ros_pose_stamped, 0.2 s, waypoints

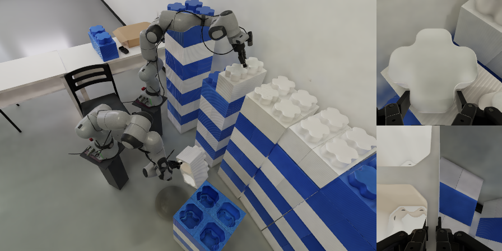R 467 -55 393, 38 78 -50, -90 19 -38, 11. L 664 464 1098, 52 14 -84, 27 -96 0, 70. Camera 830 -780 1866, -26 58 -77, 89 46 5
right_pose: {position: {x: 0.4669, y: -0.0550, z: 0.3929}, orientation: {x: -0.616, y: 0.610, z: 0.162, w: 0.471}}
right_gripper: {position: 0.0114}
left_pose: {position: {x: 0.6637, y: 0.4644, z: 1.0980}, orientation: {x: -0.951, y: -0.130, z: -0.279, w: 0.037}}
left_gripper: {position: 0.0699}

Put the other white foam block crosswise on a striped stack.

right_pose: {position: {x: 0.4799, y: -0.0554, z: 0.4768}, orientation: {x: -0.666, y: 0.524, z: 0.066, w: 0.526}}
right_gripper: {position: 0.0000}
left_pose: {position: {x: 0.6554, y: 0.4623, z: 1.1065}, orientation: {x: -0.952, y: -0.131, z: -0.274, w: 0.033}}
left_gripper: {position: 0.0755}
